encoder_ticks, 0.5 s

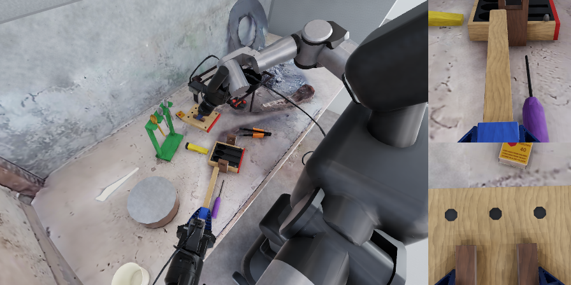R joints -103 -39 91 -78 -78 57 -32, 548 -22 121, 48 11 -87, 22 -98 0, 52. L joints -10 97 -69 -100 26 -56 73, 251 273 68, 44 -84 -33, -89 -46 0, 26. Camera 106 382 750, 38 -43 -82, -74 -67 0
879,1609,3082,1160,1161,2694,1688,52,1936,3157,1265,911,2348,1409,2875,26

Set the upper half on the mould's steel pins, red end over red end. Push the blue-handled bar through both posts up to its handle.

868,1601,3076,1154,1153,2704,1685,10,1920,3155,1264,915,2309,1401,2849,1
